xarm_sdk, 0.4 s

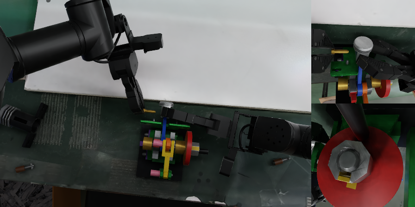R 340 -11 41, 20 95 -23, -9 25 96, 40. L 344 69 41, -66 -30 -69, -73 2 69, 11. Camera 203 9 893, 18 2 -98, 9 -100 0
right.set_servo_cartesian([340.0, -11.1, 40.9, 103.6, 7.6, 170.1])
right.set_gripper_position(313)
left.set_servo_cartesian([344.1, 68.8, 40.5, 135.0, -13.4, -78.7])
left.set_gripper_position(87)

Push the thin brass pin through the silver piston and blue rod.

right.set_servo_cartesian([339.1, -12.2, 39.0, 103.9, 7.4, 170.0])
right.set_gripper_position(0)
left.set_servo_cartesian([344.2, 64.4, 41.4, 135.1, -13.3, -78.7])
left.set_gripper_position(0)
